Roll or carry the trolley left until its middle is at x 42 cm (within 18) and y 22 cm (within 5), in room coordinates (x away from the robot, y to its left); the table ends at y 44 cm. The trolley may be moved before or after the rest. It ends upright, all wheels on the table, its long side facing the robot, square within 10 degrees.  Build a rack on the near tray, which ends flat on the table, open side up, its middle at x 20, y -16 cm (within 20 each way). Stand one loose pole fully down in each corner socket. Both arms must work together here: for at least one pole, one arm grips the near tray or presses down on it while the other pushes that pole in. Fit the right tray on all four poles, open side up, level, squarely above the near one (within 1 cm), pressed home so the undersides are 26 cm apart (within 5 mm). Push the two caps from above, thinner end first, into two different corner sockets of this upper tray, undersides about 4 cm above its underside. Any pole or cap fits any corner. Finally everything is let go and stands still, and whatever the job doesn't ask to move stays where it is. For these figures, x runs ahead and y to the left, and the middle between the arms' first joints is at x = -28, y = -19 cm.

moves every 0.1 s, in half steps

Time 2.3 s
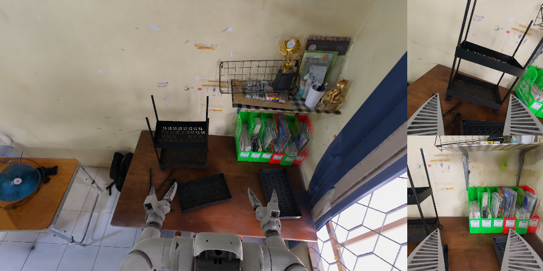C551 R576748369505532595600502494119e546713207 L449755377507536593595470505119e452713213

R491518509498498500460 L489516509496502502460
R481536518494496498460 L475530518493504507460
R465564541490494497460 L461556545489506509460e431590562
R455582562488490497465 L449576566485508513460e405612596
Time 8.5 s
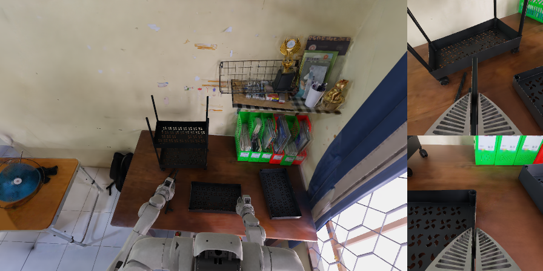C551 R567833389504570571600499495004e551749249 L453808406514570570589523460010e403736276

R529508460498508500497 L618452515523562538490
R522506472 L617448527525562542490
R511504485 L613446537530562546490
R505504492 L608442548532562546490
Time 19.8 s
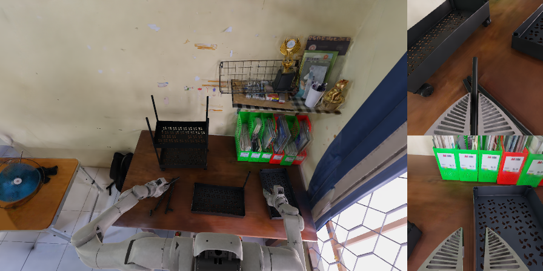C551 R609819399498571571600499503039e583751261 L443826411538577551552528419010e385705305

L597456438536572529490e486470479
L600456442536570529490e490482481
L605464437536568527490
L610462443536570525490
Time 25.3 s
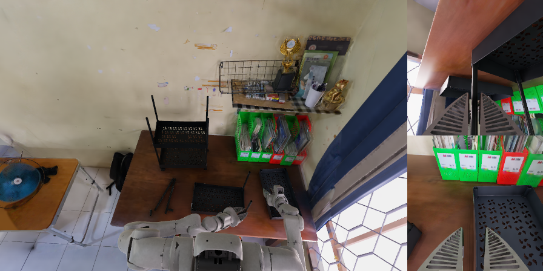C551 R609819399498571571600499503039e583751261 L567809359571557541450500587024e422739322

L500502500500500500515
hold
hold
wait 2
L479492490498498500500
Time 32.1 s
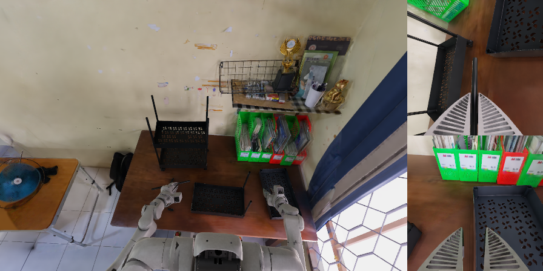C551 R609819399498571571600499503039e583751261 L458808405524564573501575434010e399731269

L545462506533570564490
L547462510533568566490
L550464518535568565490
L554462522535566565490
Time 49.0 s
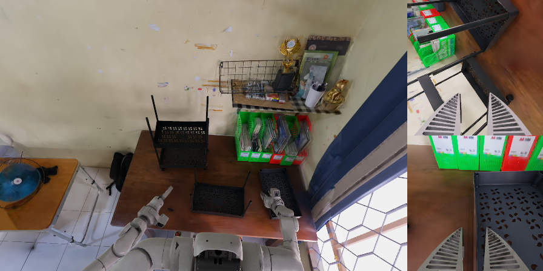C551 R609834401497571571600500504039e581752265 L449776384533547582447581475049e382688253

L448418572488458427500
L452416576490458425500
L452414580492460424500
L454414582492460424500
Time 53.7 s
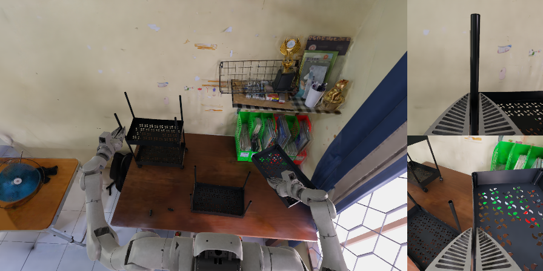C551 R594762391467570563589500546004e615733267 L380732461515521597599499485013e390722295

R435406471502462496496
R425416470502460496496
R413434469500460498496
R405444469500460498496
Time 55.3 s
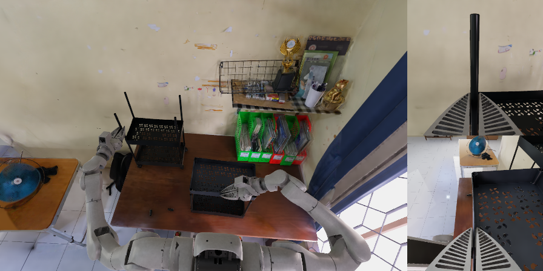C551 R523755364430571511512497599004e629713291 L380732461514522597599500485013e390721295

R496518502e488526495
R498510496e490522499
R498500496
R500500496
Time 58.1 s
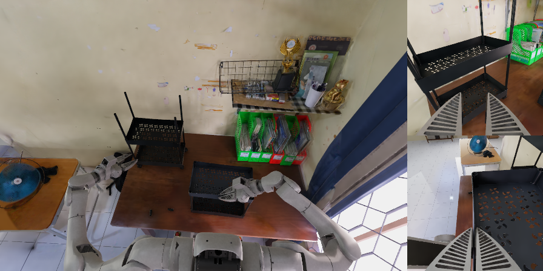C551 R521764364429570507513504599004e625720291 L399761421552550569575512435043e383708280

R502506504 L566592424478546524500
R500502504 L566590426476544526500
R502502506 L568588426476542526500e485438541
R502502506 L571584428478542526500e487436543
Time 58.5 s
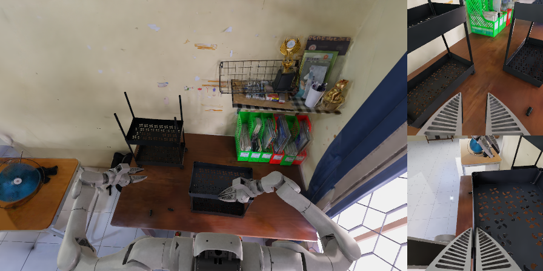C551 R521764364429570507513504599004e625720291 L413781405559569542550509414043e381700287

R502502506 L572584426478542528500
L573582430482540530500
L575580434484538531500
L575580438486538531500
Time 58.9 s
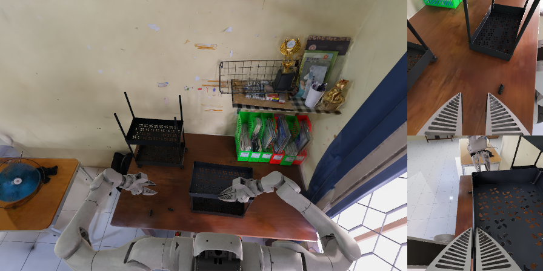C551 R522764365429570507513503599004e625720291 L428801388551585514523503403043e381694296

L576576444488540531500
L575572456496540530500
L578566472502540528500e520556549
L578570476502536522500e525570542
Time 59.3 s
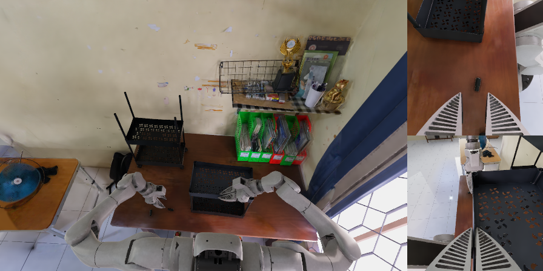C551 R522764365429570507513503599004e625720291 L441821374531595496494498400043e384699306

L579570482503532518500
L552558498505518510500
L535546507504508502500
L513536507
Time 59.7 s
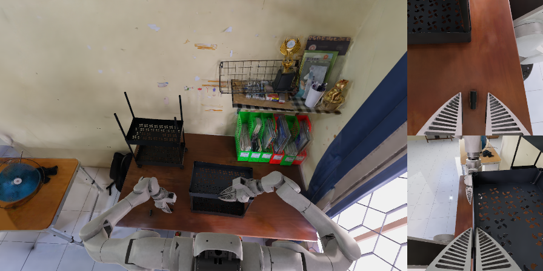C551 R522764365429570507513503599004e625720291 L449833372524597494482499402043e389709311

L510526503e505500518
L504512506e501492516
L497496514
L501496508
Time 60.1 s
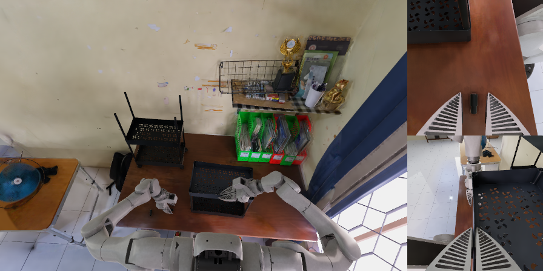C551 R522764365429570507513503599004e625720291 L450836372524597494481499402043e389709313

L502498504
L502498504
L500498502
hold
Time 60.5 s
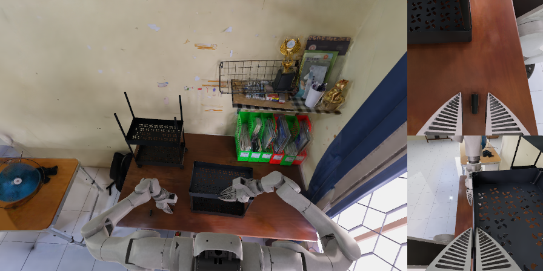C551 R522764365429570507513503599004e625720291 L450835373524597495481499402043e389709313

hold
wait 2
R500504500 L502514500
R500508500 L502528500
R500516498 L502526498
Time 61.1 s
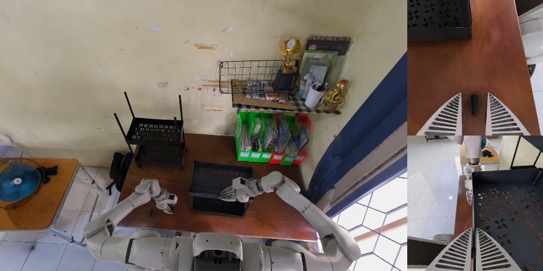C551 R522765365430571507513503599004e625720291 L450838373525597494482499402043e390711314

R500522496 L502516500
R498522494 L500508500
R498518496 L500504498e499488512
R498510496498500500536 L500502500500500500465e499486512
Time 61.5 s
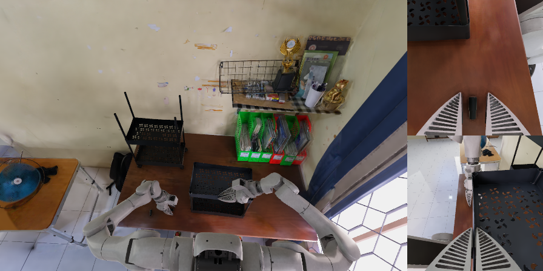C551 R522768365429571507513503599009e624721289 L451840372525597494482499402034e390711315

R500506496498500500536 L497496508500498500465
R502504498500500500527 L498500502500498500482
R502502498500500500505 L498502496
hold
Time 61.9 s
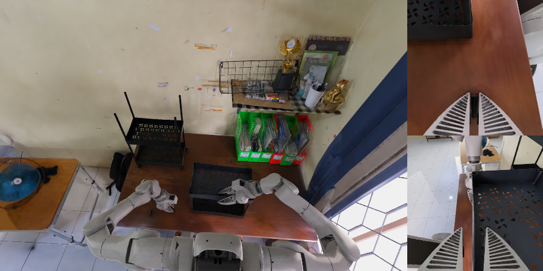C551 R522769365429570507512503599039e624721289 L450840373525597495482499402012e390710315

hold
L500500498500500500504
R504494498 L498478500
R506486498 L494456500
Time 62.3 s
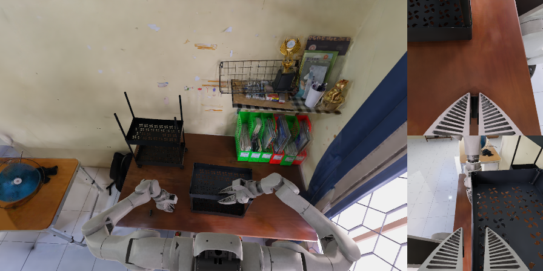C551 R522768365430571508513502599039e625720289 L450837373525597495482499402012e389708315

R515470493 L497420516499496488500
R525456492 L506398524498492476490
R541454489 L515388539501486462490
R553456484 L524388546502484450504
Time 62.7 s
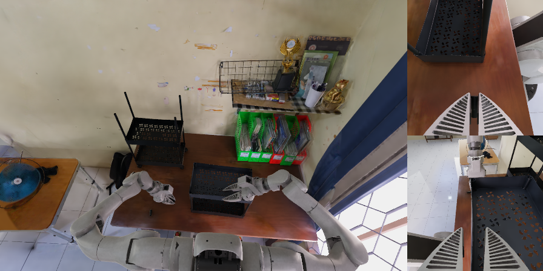C551 R529758365429570508513501599039e628715287 L455815379547588497490502400012e385698312

R565462481e517472465 L522392550509482443500
R570470478e511482461 L524392552515482441500
R563480479 L524396544517482442500e495528456
R555484482 L526394548521480442500e500556450
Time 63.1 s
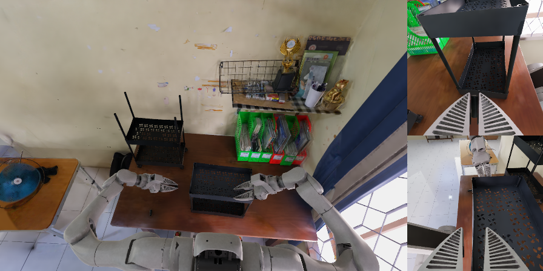C551 R542750363430571508513502599039e630711281 L461790393578561515507516401012e383697305

R537490487 L539406533519476438500
R521494492 L543404539521472438500
R510498495e507482491 L550398546519468440500
Re507478493 L554396548515466443500
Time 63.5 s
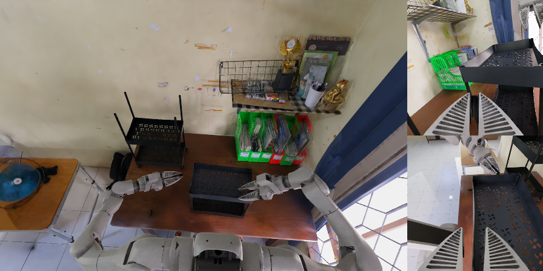C551 R547749362430571508513502599039e631710279 L471769403590521539535521409012e386711297

R500504494 L564396549511466443500
R498500496 L570398549507468441500e547594458
R496498498 L570414543506474447500e556594469
R496498498 L563428539504476454500
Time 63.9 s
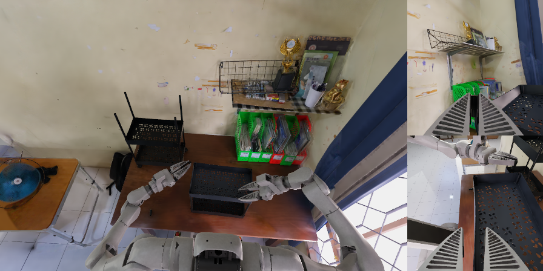C551 R547749362430571507513503599039e631708278 L484751412581487558559507419012e394727290

L548460528503484466500
L532484520504490478500
L513510513503494490500
Re504488500 L505520508
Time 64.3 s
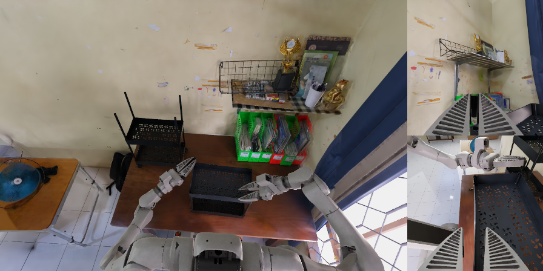C551 R546749361429570507513503599039e631708278 L489750416574475563564499424012e402736290

Re504488500 L502514502
hold
L504498498
L504498498
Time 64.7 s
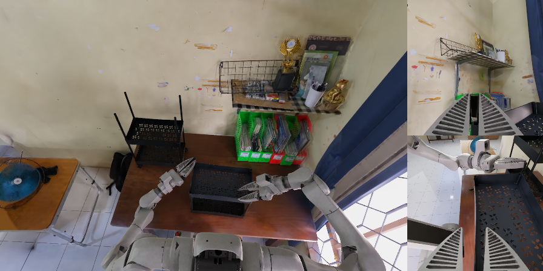C551 R546749361429570507513503599039e632707278 L489751416574475563565499424012e403737291

L504498498
hold
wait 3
L502502500
L502504500
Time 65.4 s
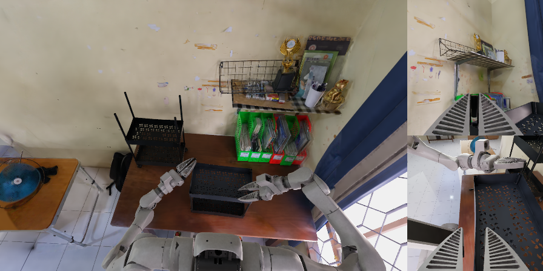C551 R546749361429571507513503599039e632707278 L489751416574475562564500424012e403737291

L500510498
L500514498
L500518500
L500520500
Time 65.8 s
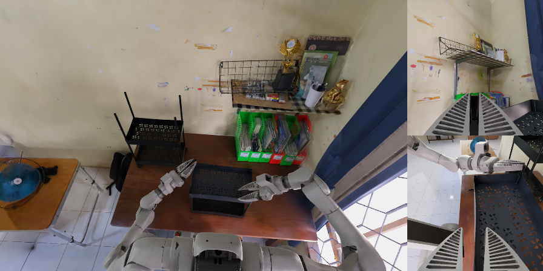C551 R546749361429570507513503599039e632707278 L490754416574475562564500423012e404738291

L498516500
L498512502
L498506502
hold
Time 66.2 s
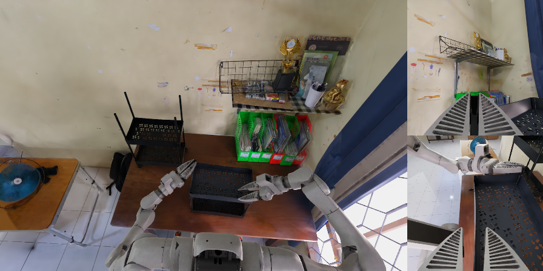C551 R546749361429570507513503599039e632707278 L490755416574475562564500423012e406739292

hold
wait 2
L500504500
L500506500
L500510500
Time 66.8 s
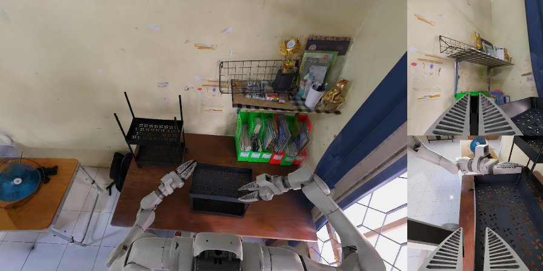C551 R546749361429570507513503599039e632707278 L489756416574475562564500424012e406739292

L500514500
L500510500500500500522
L502510500498500500522
L502510498498502500514
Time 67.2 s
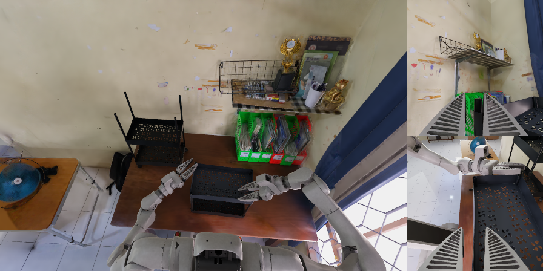C551 R546749361429570507513503599039e632707278 L489756416574474562564501424031e407739293

L502510498
L502510500
L500510500
L500510500
L483500483
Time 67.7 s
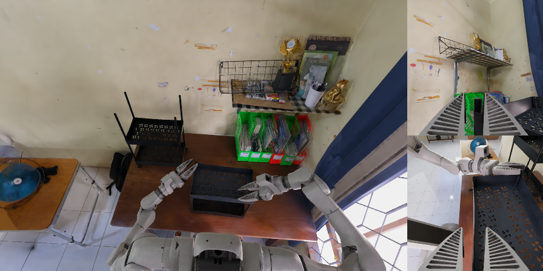C551 R546749361429570507513503599039e632707278 L489756415574474562564501423032e406738292

L463488469
L437490459491492509500
L424504452485488515500
L413546443472480528511
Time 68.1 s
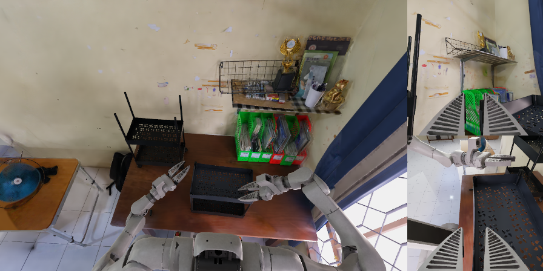C551 R546749361429570507513503599039e632707278 L475754409571483569570501429034e396728280

L401578444461470537511
L408604429449468536507e437366395
L417618416444470533500e460374407
L425628410440468525500
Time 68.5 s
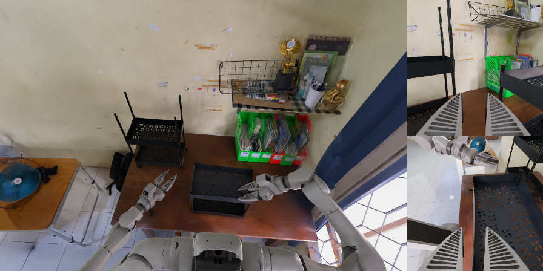C551 R546749361429570507513503599039e632707278 L454770400551521583585500448043e384705263

L426626408439466521500
L429624409439462517500
L431620411441460513500
L431616419443458511500e503496490
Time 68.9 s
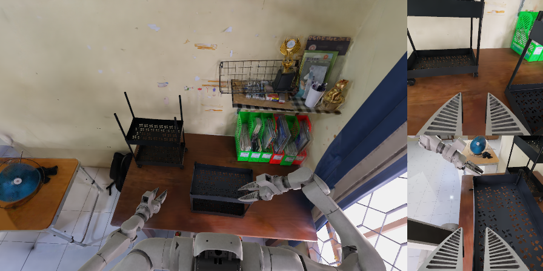C551 R546749361429570507513503599039e632707278 L437794383523559577597494475043e383694256

L430610429443456513500e503526512
L430602447443456511500
L433598461442458507500
L431596485448462504500
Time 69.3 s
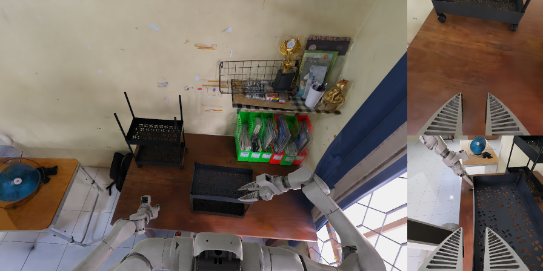C551 R546749361429570507513503599039e632707278 L423818368499588548599495510043e383702265

L432592503456466504500
L451572520478480502500
L472552532494492502500
L491540517
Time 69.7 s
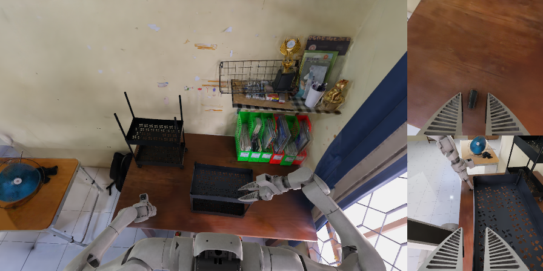C551 R546749361429570507513503599039e632707278 L416833368493594532597499523043e384709279

L495524516
L497510508
L498502504
hold
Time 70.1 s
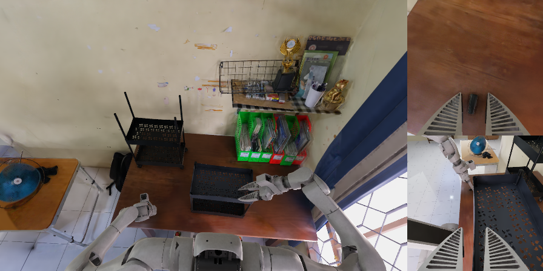C551 R546749361429570507513503599039e632707278 L416835370493594533597499523043e384711281

hold
hold
hold
L496502500500518500500
L496504502500534500500
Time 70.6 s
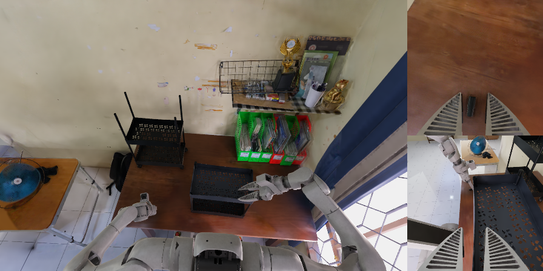C551 R546749361429570507513503599039e632707278 L416835371496594534599498516043e384710281

L492516495498524502500
L493524493498508502500
L500522496
L500512504
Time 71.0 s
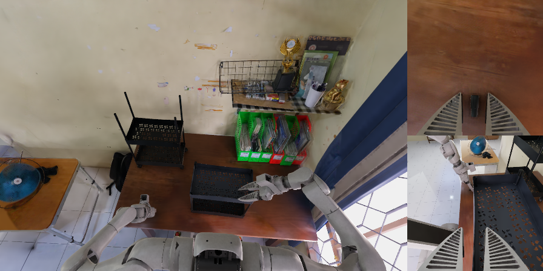C551 R546749361429570507513503599039e632707278 L415839370498594533600499509043e383708283

L500504502500500500465
L500500502500500500465
L500500500500500500482
L500500500500500500495
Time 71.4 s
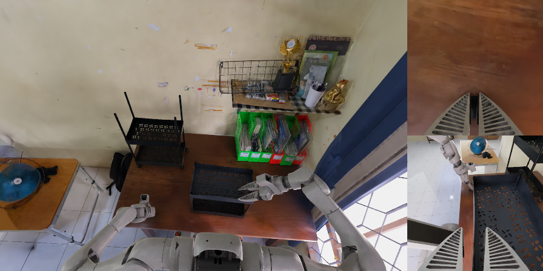C551 R546749361429570507513503599039e632707278 L415839371498594534600499509013e383708283

L500502498500500500495
L500502498500500500495
L504478494
L505454490502502500490
L531426483516512499490
L554412476528520498504
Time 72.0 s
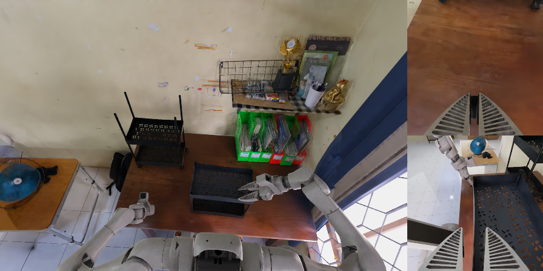C551 R546749361429570507513503599039e632707278 L418826373499590544600499504013e382702276

L579410462540526493500
L589410459545528488500e515458358
L593410456549528484490e525460366
L588404467551528482490
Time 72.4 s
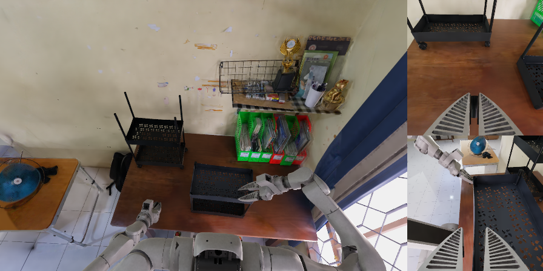C551 R546749361429570507513503599039e632707278 L435806371517568571598495481013e384695253

L586400473550528478504
L579398480552528478500
L575394488552528478500
L574390494554526478490e534552469
